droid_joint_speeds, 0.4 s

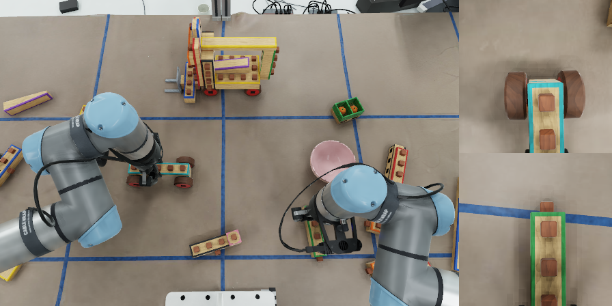R joints 21 -78 110 -81 104 -111, 297 -239 24, 0 0 -100, -9 100 0, 48. L joints -32 -121 -96 -97 -112 -154, 424 164 54, 1 -4 -100, 100 -7 1, 32. Camera 186 -21 805, 35 -1 -94, -2 -100 0

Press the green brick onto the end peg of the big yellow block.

[0.00, 0.00, 0.00, 0.00, 0.00, 0.02, 0.92, 0.00, -0.01, -0.01, 0.02, 0.01, 0.00, 0.48]
